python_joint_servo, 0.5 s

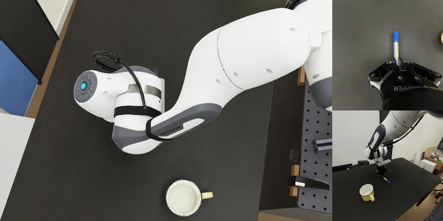R joints 18 55 -7 -82 8 115 -1, 591 139 16, -38 -7 -92, -17 99 0, 16. Camera 511 386 989, 5 -30 -95, -99 -17 0
arm.servo_j([0.318, 0.958, -0.119, -1.436, 0.136, 2.005, -0.023])
arm.gripper.move(0.016)

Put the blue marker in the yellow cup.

arm.servo_j([0.336, 0.807, -0.116, -1.591, 0.097, 2.080, -0.072])
arm.gripper.move(0.000)
